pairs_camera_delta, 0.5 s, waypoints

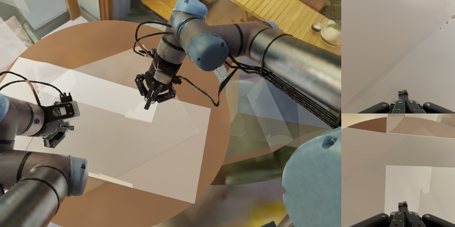R -71 -28 738, -39 72 58, -91 -38 -15, 0. L -305 41 720, 11 15 98, 18 -97 13, 1. Camera 751, 18 -44 -88

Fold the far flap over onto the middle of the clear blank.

R: position x=-10 y=+25 z=+25 | L: position x=+0 y=+0 z=+0 grip=-1
